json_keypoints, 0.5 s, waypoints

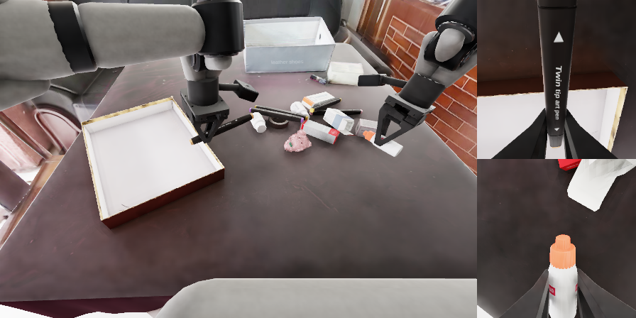R 445 -246 70, -12 27 -95, 61 -74 -29, 23. L 453 131 71, -4 6 -100, -90 -44 1, 13. Base. Camera 65 59 399, 70 0 -72, 0 -100 0
{"right": {"points": [458.9, -278.7, 184.8, 431.9, -230.1, 76.4, 458.1, -261.8, 64.1]}, "left": {"points": [458.1, 123.6, 190.9, 438.1, 123.3, 71.4, 468.1, 138.0, 71.0]}, "base": [0.0, 0.0, 0.000]}

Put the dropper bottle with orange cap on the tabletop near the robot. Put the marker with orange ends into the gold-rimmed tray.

{"right": {"points": [383.1, -269.5, 170.6, 371.6, -251.1, 52.1, 387.7, -262.8, 50.4]}, "left": {"points": [399.1, 223.8, 184.0, 381.0, 234.8, 65.4, 398.9, 243.8, 65.3]}, "base": [-0.3, -0.1, 0.000]}
